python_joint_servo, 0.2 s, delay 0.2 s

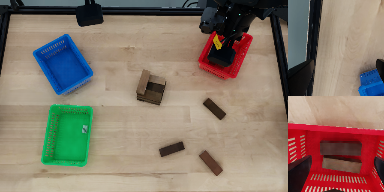R joints -45 105 73 -59 0 -20, 226 -229 64, 0 0 -100, 91 -41 0, 79. L joints 45 130 122 -81 0 34, 313 145 112, 1 -2 -100, -98 -18 -1, 79. Camera -118 16 708, 29 -3 -96, -1 -100 3
right.servo_j([-0.779, 1.839, 1.280, -1.031, -0.003, -0.347])
right.gripper.move(0.079)
left.servo_j([0.783, 2.275, 2.130, -1.408, 0.003, 0.599])
left.gripper.move(0.079)

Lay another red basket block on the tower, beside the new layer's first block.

right.servo_j([-0.777, 1.867, 1.227, -0.952, -0.003, -0.343])
right.gripper.move(0.080)
left.gripper.move(0.080)
